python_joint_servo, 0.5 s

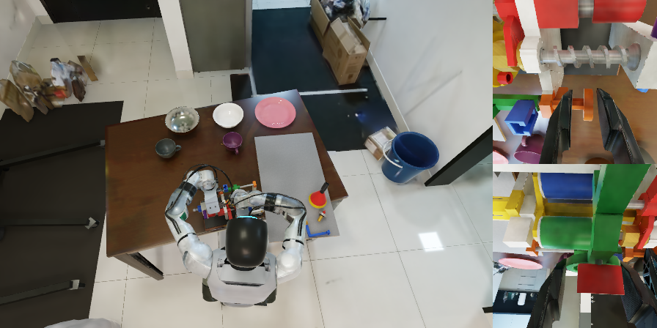R joints -88 -26 79 3 -39 -24 74, 311 47 147, 49 15 -86, -29 96 0, 50. L joints -72 47 -63 36 17 -54 -74, 317 157 112, 1 -1 -100, -28 96 -2, 24. Camera -181 -16 1235, 51 3 -86, 7 -100 0
right.servo_j([-1.543, -0.446, 1.380, 0.051, -0.681, -0.415, 1.292])
right.gripper.move(0.050)
left.servo_j([-1.251, 0.816, -1.106, 0.633, 0.303, -0.949, -1.291])
left.gripper.move(0.024)

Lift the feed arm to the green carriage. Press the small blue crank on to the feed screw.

right.servo_j([-1.543, -0.446, 1.380, 0.051, -0.681, -0.414, 1.292])
right.gripper.move(0.066)
left.servo_j([-1.267, 0.828, -1.104, 0.618, 0.268, -0.943, -1.334])
left.gripper.move(0.025)
